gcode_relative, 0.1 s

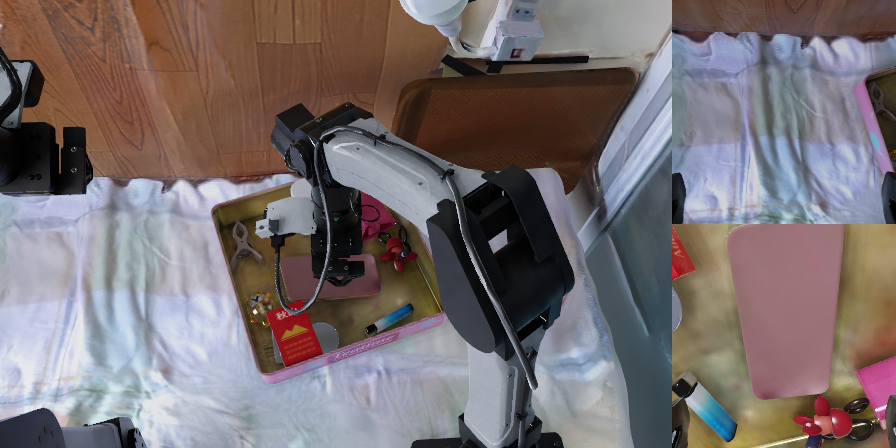R 287 -48 99, -1 -3 -100, 100 -2 -1, 97. L 275 278 325, 48 2 -88, 1 -100 -2, 98. Camera -116 -23 823, 53 -3 -85, -5 -100 0

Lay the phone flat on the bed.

T1 G91 G1 X-0.2 Y0.2 Z0.3 A0.0 B0.1 C0.0 S98.2
